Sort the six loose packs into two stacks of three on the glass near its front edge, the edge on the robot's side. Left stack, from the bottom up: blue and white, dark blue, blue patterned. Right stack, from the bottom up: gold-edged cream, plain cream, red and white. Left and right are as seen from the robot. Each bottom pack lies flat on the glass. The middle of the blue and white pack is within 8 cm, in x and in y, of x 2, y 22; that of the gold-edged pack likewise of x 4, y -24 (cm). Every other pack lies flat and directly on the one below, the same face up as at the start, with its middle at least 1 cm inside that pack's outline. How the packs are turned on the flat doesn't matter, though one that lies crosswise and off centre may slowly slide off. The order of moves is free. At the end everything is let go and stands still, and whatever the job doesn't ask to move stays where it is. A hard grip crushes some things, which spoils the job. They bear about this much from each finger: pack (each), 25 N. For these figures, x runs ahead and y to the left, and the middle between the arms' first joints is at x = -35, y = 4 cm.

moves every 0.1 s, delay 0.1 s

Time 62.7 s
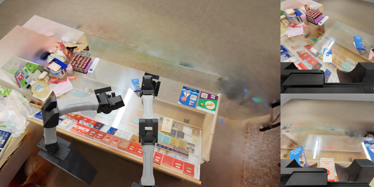C559 R518798435523565572595500470064 L447781395481572566596502527073

R503511499
R503511499
R503509499498501500500
R503507500
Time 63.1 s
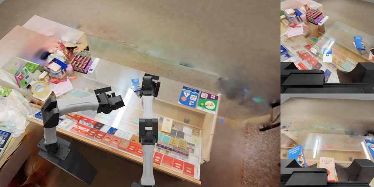C559 R518800435523566572595500470064 L447781395481572566596502527073

R503507500
R503505500
R503501501
R503499501
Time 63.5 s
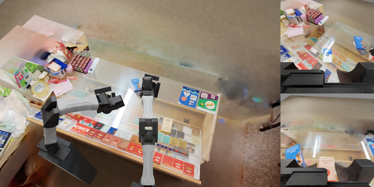C559 R518802435523567571595499470064 L447781395481572566596502527073

R503498501
R502499501
R501499501
hold
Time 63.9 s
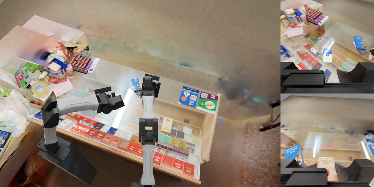C559 R518802435523567571595499469064 L447781395481572566596502527073

hold
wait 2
R500500500500501500495
R500500500500501500495
R500500500500501500490
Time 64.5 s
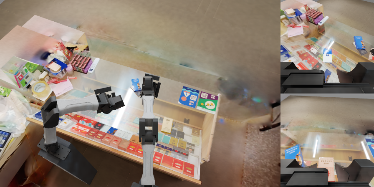C559 R518802435523567570595499469059 L447781395481572566596502527073

R500500500500501500490
R500499500501500500490
R500499500501500500496
hold
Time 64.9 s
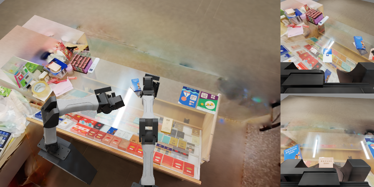C559 R518802435524567570595499468047 L447781395481572566596502527073

hold
R500477503505500500490
R500455505509500500495
R503433502512500500490
